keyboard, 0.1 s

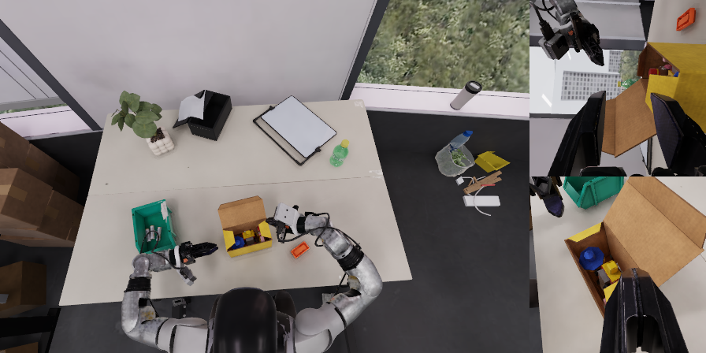R 13 797 229, -81 53 24, 30 2 96, 0. L -157 838 159, 96 0 28, 1 100 -4, 35. Camera 1002, 0 90 43, 100 0 0

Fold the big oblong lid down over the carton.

-
